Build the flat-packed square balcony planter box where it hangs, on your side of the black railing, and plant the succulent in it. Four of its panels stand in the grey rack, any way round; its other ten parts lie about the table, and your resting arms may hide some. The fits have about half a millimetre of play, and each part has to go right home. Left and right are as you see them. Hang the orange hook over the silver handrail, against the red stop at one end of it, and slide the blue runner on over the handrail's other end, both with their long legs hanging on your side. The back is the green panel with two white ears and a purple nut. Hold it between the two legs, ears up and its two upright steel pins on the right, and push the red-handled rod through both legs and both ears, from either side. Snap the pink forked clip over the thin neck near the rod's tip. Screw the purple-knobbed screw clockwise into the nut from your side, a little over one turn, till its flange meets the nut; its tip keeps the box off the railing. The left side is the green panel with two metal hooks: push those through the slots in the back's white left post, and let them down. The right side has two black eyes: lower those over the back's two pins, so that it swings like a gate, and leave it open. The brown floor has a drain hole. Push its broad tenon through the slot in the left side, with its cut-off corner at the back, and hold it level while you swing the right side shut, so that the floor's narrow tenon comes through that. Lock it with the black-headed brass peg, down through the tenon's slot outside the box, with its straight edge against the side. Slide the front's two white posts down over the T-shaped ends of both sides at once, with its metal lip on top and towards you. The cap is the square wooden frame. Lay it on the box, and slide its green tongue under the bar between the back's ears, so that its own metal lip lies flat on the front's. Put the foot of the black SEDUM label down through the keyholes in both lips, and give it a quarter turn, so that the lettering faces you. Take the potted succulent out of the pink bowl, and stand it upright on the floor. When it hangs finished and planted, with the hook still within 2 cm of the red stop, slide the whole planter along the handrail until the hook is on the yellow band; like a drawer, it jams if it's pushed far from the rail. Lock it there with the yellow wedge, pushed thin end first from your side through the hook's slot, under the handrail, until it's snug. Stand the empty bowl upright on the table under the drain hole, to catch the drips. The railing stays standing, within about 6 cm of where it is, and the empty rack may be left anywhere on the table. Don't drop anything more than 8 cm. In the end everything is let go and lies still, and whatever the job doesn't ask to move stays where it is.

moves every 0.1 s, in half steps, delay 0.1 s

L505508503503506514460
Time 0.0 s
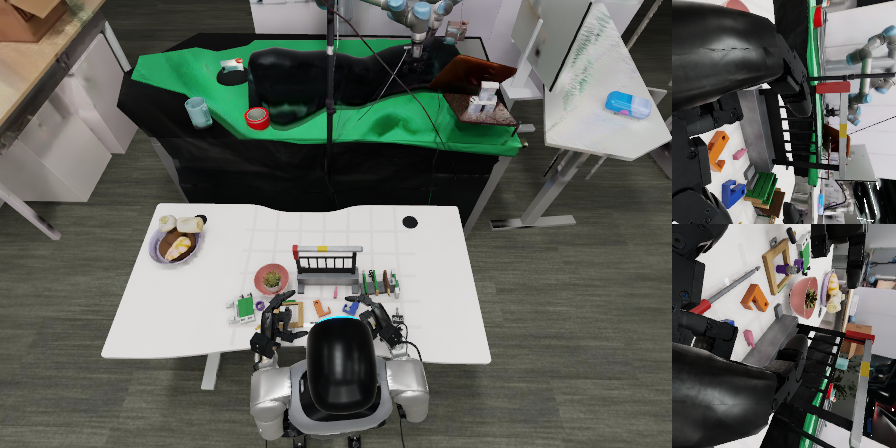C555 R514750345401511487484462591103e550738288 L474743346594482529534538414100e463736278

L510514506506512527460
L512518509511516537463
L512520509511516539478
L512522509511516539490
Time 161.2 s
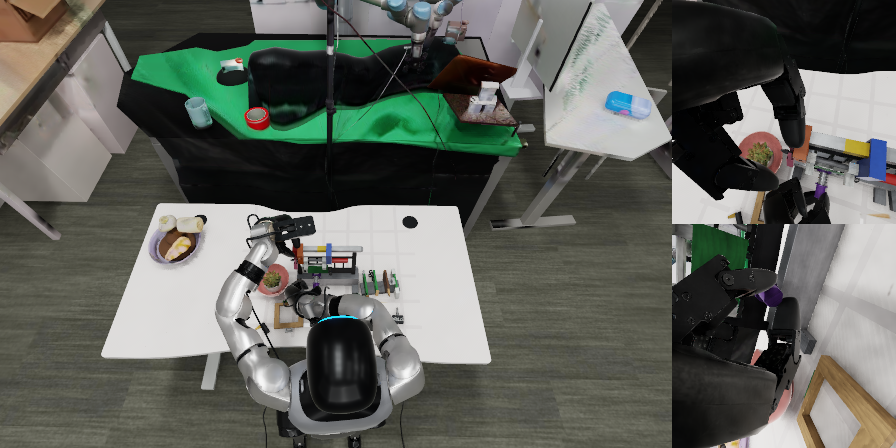C555 R484763369554538575436576507016e521710334 L471710379535587465472474408029e445686328

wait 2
R500500502499498504490
R501498504496498507490
R499498502496496511490
R499498502498498511490
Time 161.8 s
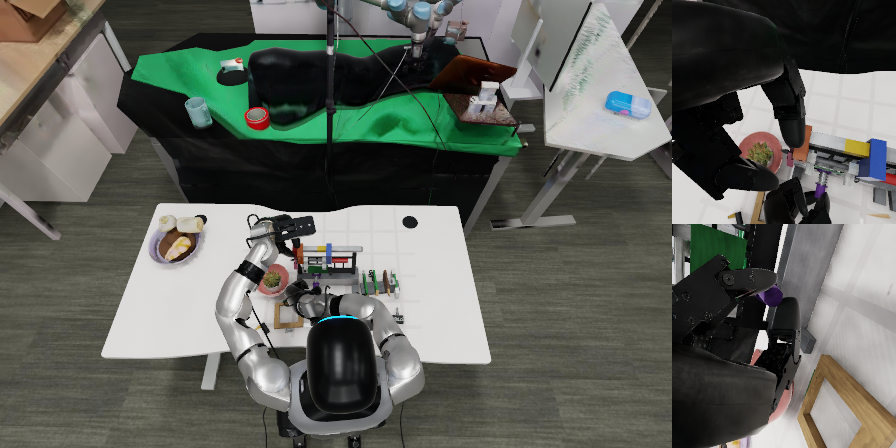C555 R484762370553541575434575506016e522709334 L471710379535587465472474408029e445686328

R498500500498498511490
R498500500500498510490
R500502502501500512490
R498502500501498512490
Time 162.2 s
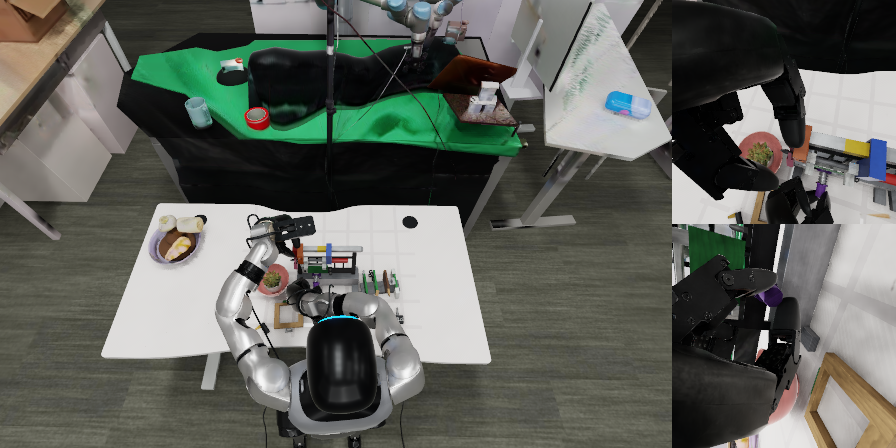C555 R484762370550544574430571505016e523709335 L471710379535587465472474408029e445686328

R497500503501498512490
R497500503500498510490
R499500502500498510490
R499500502501498512490
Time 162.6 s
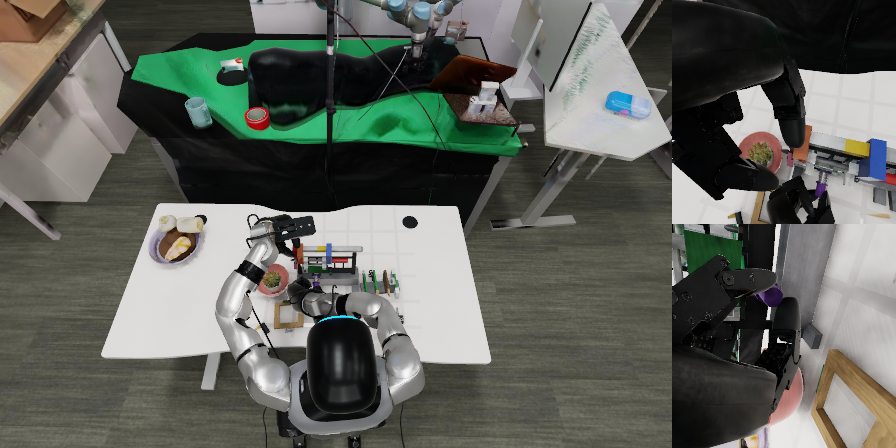C555 R484762370547547574426567505016e525710335 L471710379535587465472474408029e445686328

R499500502501498512490
R498498500501498512490
R498498500501498512490
R498500500501498512490
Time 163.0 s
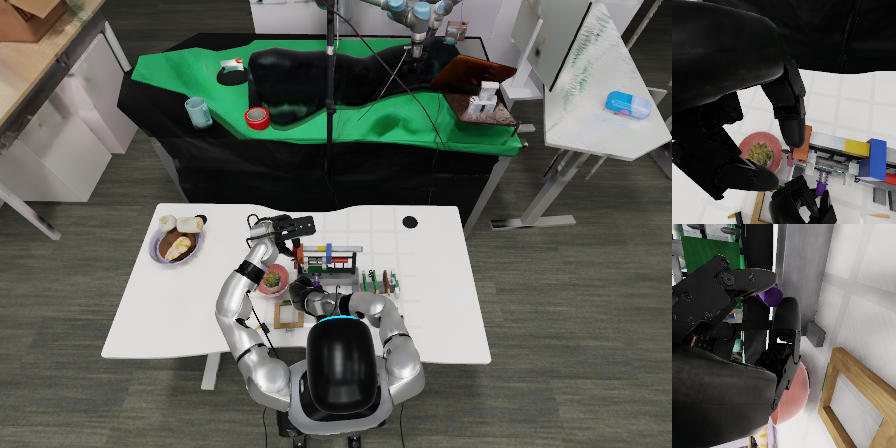C555 R484762371544550575422562504016e527710336 L471710379535587465472474408029e445686328

R496500501502498508490
hold
hold
hold
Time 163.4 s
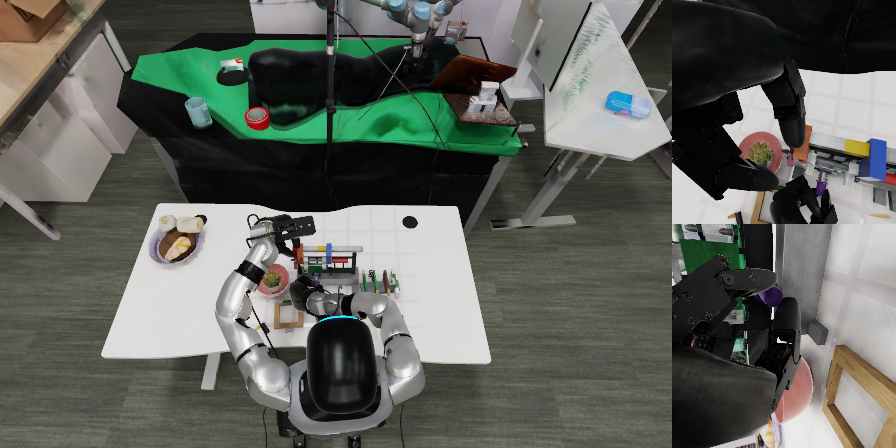C555 R484762371542551575420560504016e528711336 L471710379535587465472474408029e445686328

R498500500501500498490
R500500502501500494490
R505500505502502491490
R501500504502500489490
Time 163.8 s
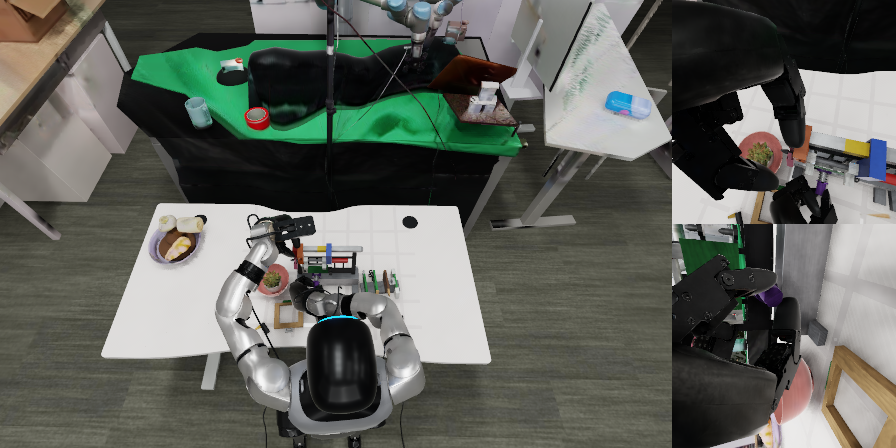C555 R484762371543550575421561504016e528711336 L471710379535587465472474408029e445686328

R501500504502500489490
R503500503501500487490
R505500503499502488490
R503500503501502487490
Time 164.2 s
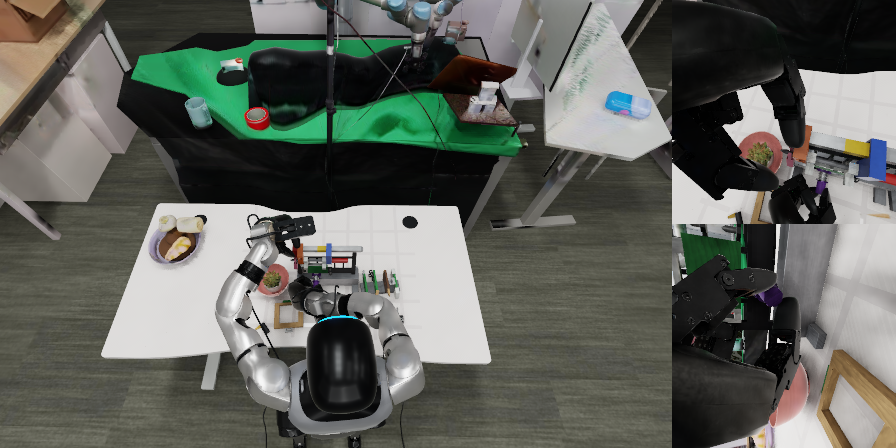C555 R484762372545547576425566505016e526710335 L471710379535587465472474408029e445686328

R503500505501502487490
R505500505501502487490
R505500505499502488490
R505500503499502488490
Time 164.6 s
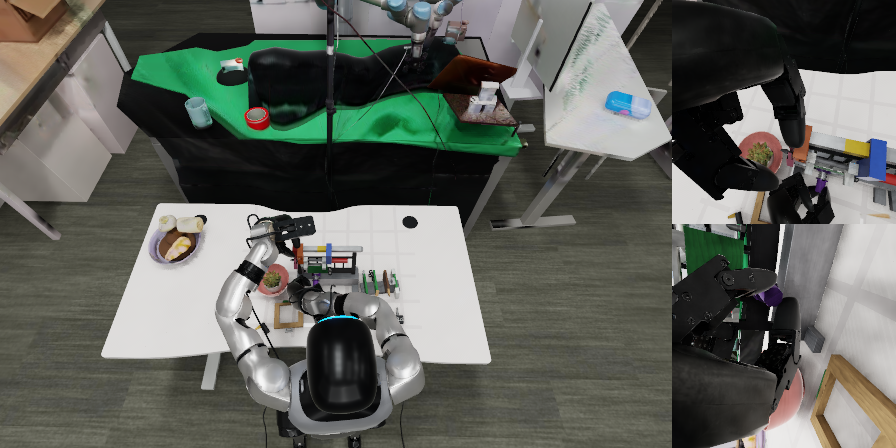C555 R484762372548544576428570505016e523710335 L471710379535587465472474408029e445686328

R505500503501502487490
R505500503501502487490
R505500505500502492490
R505500503
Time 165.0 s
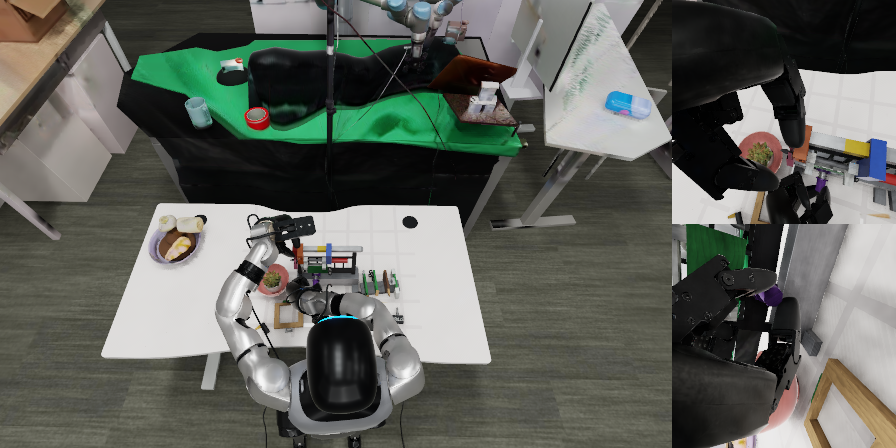C555 R484763372551540576433574506016e521710334 L471710379535587465472474408029e445686328

hold
hold
hold
R501500504
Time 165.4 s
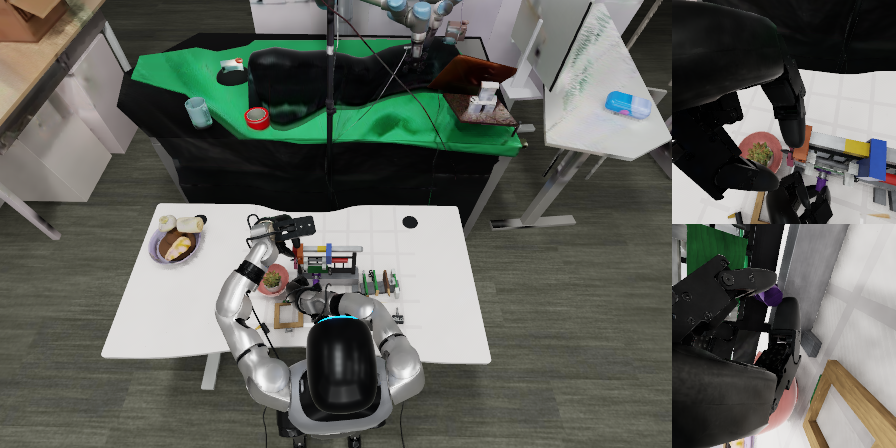C555 R484763372552540576433574506016e520710334 L471710379535587465472474408029e445686328

R499498506
R499498506503500512490
R499498504502498524490
R494498501502496536490
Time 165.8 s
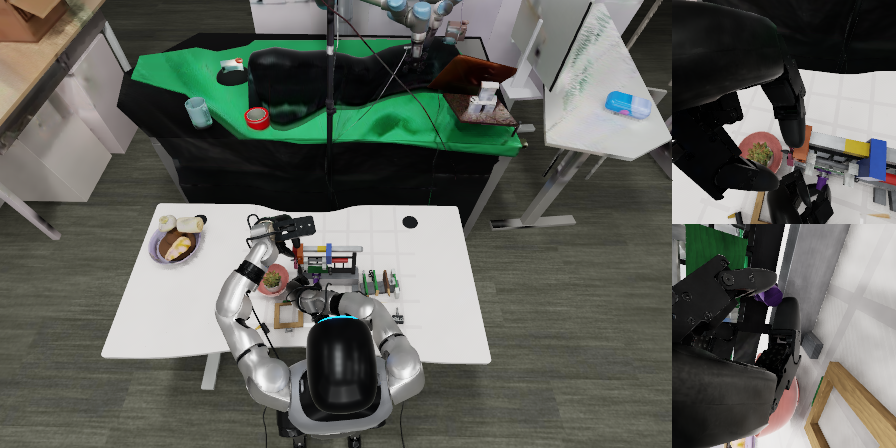C555 R484762373551542575431572506016e521710334 L471710379535587465472474408029e445686328

R494498499501494541490
R491498498502494545490
R491498498503494547490
R492498500503494547490
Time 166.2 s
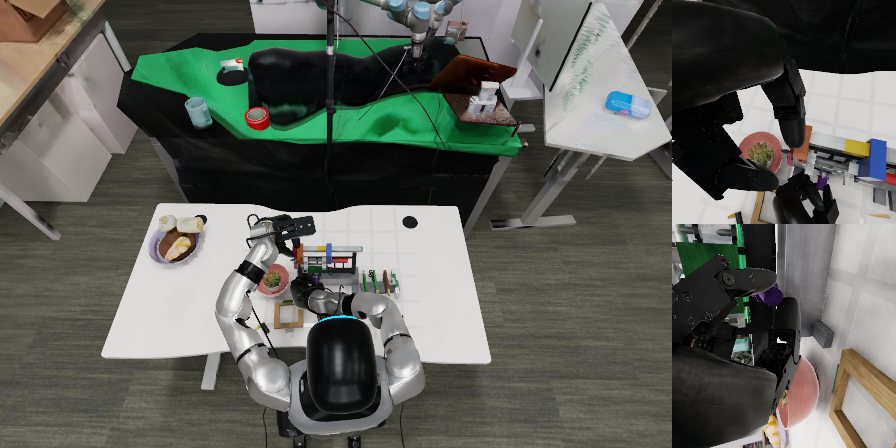C555 R484762373538552576416554505016e529711335 L471710379535587465472474408029e445686328

R494498499500494545490
R494496499500494545490
R491496498501494547490
R494496499501496547490
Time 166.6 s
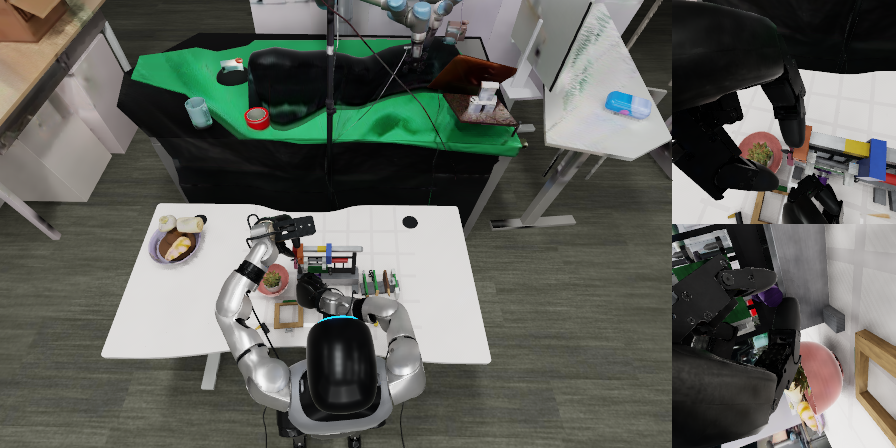C555 R484762373521560577405530502016e536715334 L471710379535587465472474408029e445686328

R496496499500496545490
R496496499500496545490
R498496499500496545490
R500498500500496545490
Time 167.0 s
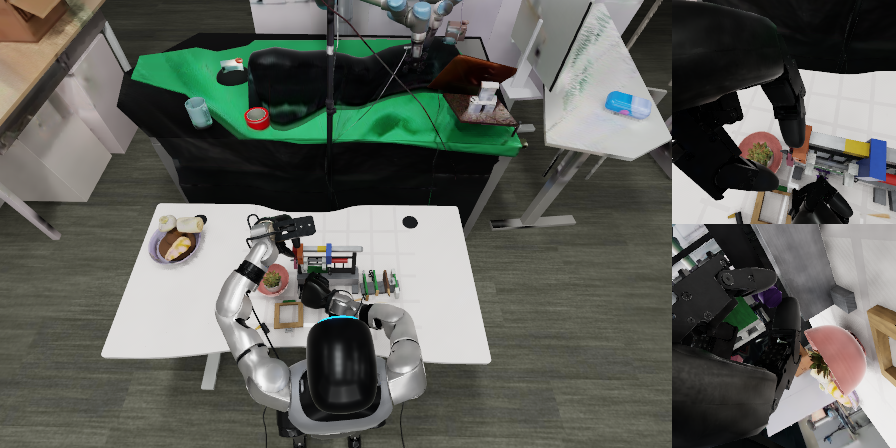C555 R484762373502563578400504500016e539720331 L471710379535587465472474408029e445686328

R498498500500496545490
R500498500498498546490
R500498500498498546490
R500500500498498546490
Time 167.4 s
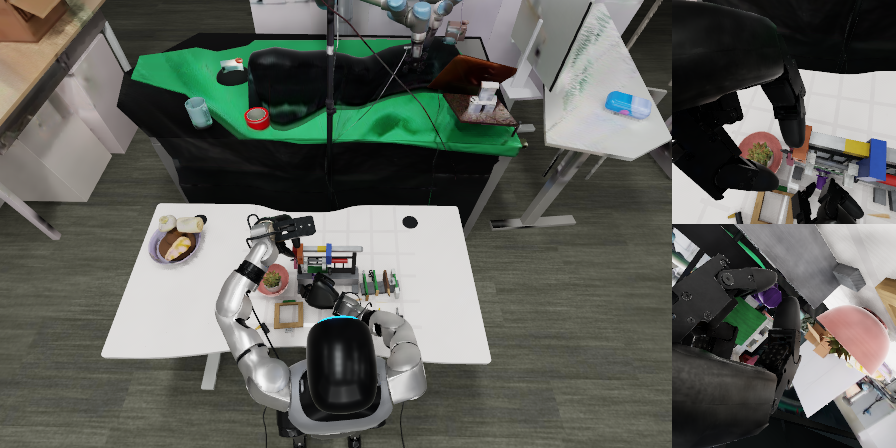C555 R484761374481560578404474497016e537724327 L471710379535587465472474408029e445686328

R500500500498498546490
R502500500498498544490
R505496497495498540490
R512498497495500524490
